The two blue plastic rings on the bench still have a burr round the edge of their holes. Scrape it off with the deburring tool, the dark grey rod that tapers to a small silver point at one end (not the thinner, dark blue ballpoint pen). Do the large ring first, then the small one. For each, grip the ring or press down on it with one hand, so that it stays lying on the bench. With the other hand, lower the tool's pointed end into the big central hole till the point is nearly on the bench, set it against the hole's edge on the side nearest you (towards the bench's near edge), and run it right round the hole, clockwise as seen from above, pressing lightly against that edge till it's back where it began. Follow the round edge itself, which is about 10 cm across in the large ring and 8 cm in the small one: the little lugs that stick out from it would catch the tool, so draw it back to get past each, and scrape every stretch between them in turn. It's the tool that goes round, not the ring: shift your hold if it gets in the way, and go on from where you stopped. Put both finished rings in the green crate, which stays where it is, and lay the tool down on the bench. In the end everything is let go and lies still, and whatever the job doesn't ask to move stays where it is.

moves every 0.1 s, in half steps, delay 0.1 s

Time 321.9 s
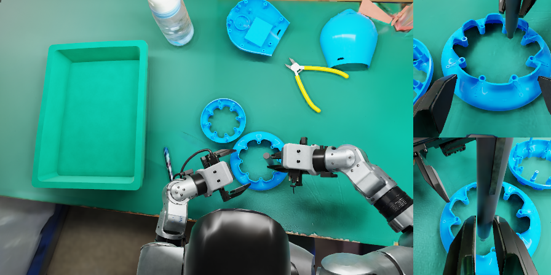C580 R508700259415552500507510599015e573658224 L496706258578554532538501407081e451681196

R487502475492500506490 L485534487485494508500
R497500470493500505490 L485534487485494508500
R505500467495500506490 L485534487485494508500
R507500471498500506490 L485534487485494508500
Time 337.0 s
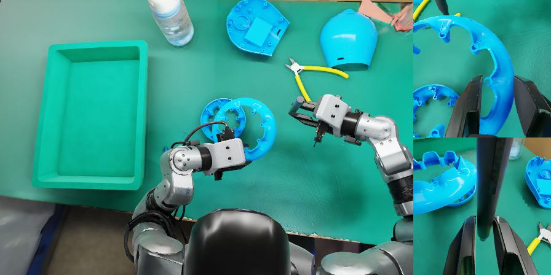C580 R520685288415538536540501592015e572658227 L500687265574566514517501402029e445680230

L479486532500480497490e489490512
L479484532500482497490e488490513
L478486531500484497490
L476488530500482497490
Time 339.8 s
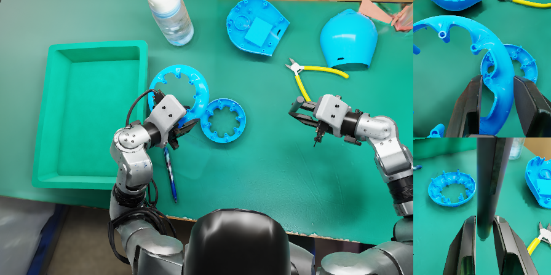C580 R520685288415538536540501592015e572658227 L469682287558568545563497423028e435672232

L457498513500488503490
L457498513500488503490
L460496512499488504490e480484496
L458496511499488504490e480482496
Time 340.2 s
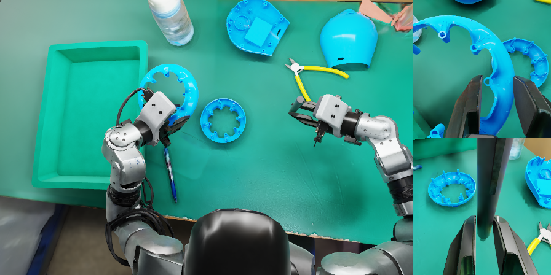C580 R520685288415538536540501592015e572658227 L464682289555569547567497426028e434671231

L460496512497488503490
L460498512499488501490
L457496513500488503490
L457494513500488503490
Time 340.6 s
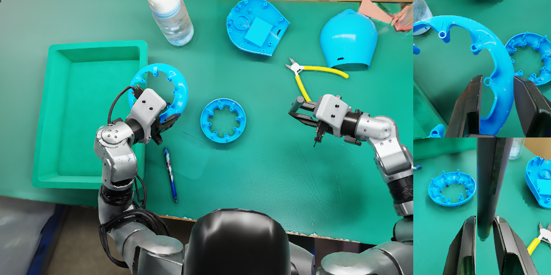C580 R520685288415538536540501592015e572658227 L458683290551571548571497430028e431669231

L456494514500488503490
L456496514499488504490
L460494512500488503490
L458492511500488503490
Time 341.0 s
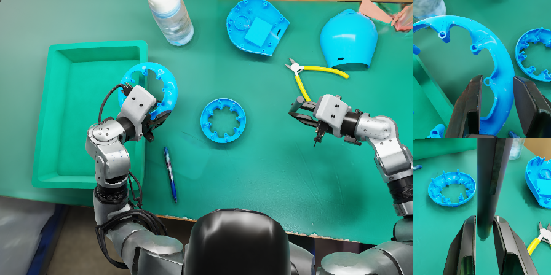C580 R520685288415538536540501592015e572658227 L452683292547573550575496434028e430668230

L457492513502488504490
L454492513500488506490
L454492513500488506490
L453492514500486506490
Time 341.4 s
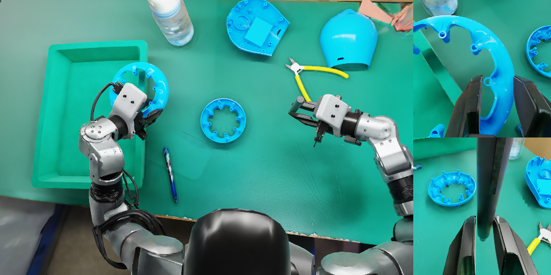C580 R520685288415538536540501592015e572658227 L447684293544574550578496437028e429667231

L453492514502486504490
L451492516502486504490
L453492514500488506490
L454492513500488506490
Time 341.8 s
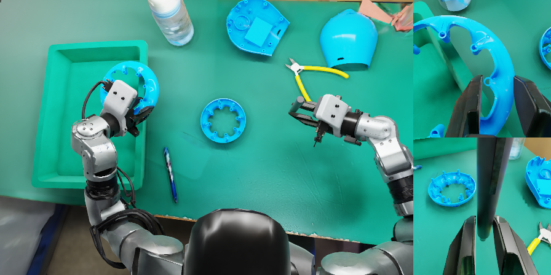C580 R520685288415538536540501592015e572658227 L441684295541575552581496442028e428665231

L454496513500488506490
L454498513500486506490
L451498513502486507490
L451498513502486507490
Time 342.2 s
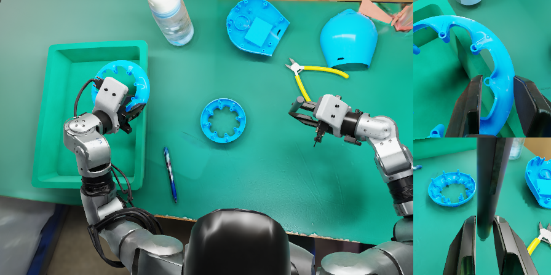C580 R520685288415538536540501592015e572658227 L436685297537577552584496446028e427664232

L451496513502486507490e490482502
L450494514500486506490e490480505
L467494511500492503490
L475504510500492503490
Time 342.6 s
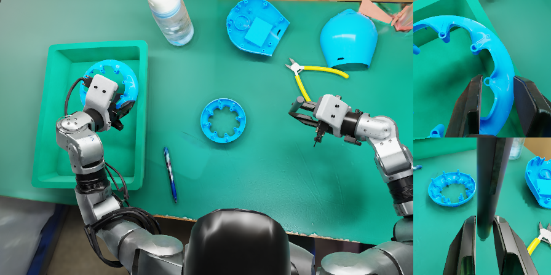C580 R520685288415538536540501592015e572658227 L429686298532578554588498452028e426662232

L474510509500492503490
L471514512502490504490
L470518513500490503490
L468518515500490506490
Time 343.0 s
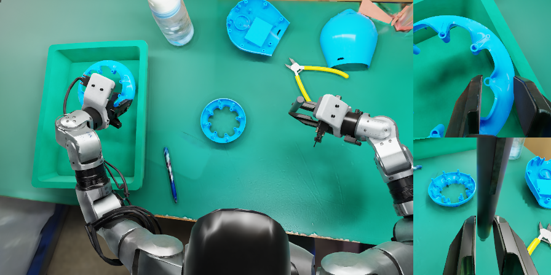C580 R520685288415538536540501592015e572658227 L427690300530579554589497455028e427662233

L467518513500490506490
L468520512499490504490
L475510507499492504490
L478510507500494506490
